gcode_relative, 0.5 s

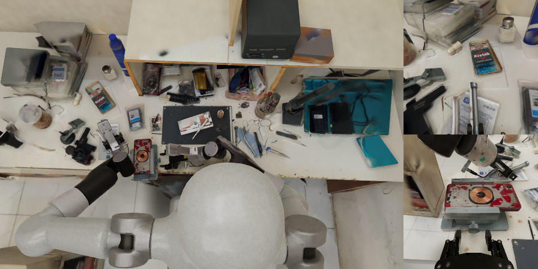R 290 215 55, -6 86 -50, 100 7 1, 45. L 394 467 26, 62 49 -62, 55 -83 -10, 11. Camera 54 47 1168, 31 1 -95, 4 -100 0

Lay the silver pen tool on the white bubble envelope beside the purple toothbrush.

T1 G91 G1 X-0.1 Y-0.5 Z-0.9 A-0.3 B0.0 C0.0 S46.6
T2 G91 G1 X0.3 Y0.0 Z0.0 A-0.1 B0.0 C0.0 S22.8
